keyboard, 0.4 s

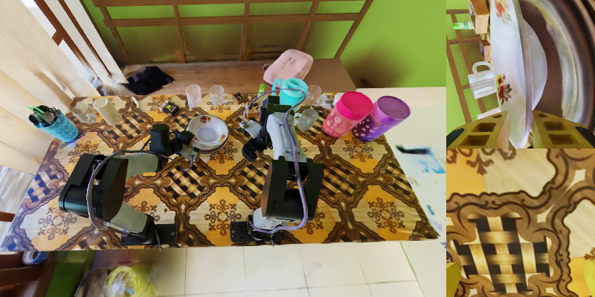R 139 649 356, -9 99 9, 75 0 67, 94. L -134 693 434, 55 51 66, -35 86 -37, 16. Camera 782, 0 87 48, 100 0 0

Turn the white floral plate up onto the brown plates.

L> a11 f3 s17 k1 z9
